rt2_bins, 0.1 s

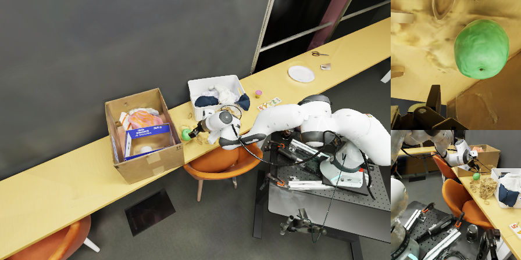R 851 0 129, 56 -21 -80, 35 94 0, 89. Camera 620 712 1151, 17 -57 -81, -96 -29 0

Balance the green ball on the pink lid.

0 128 128 126 128 128 128 0
